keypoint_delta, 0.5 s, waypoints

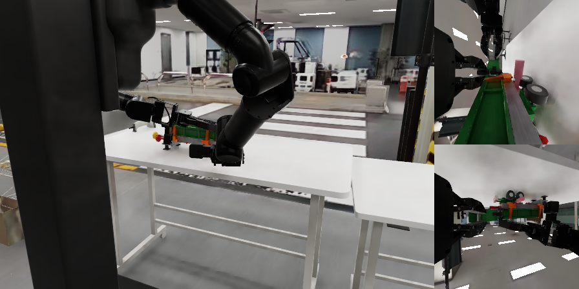R 41 298 1161, 3 -1 100, 3 -100 -1, 22. L -8 272 1239, 96 25 -13, 13 0 99, 15. Camera 412, 0 27 96, 100 0 0

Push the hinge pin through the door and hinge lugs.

R499500500501521500502480499 L500502500502500522497500479
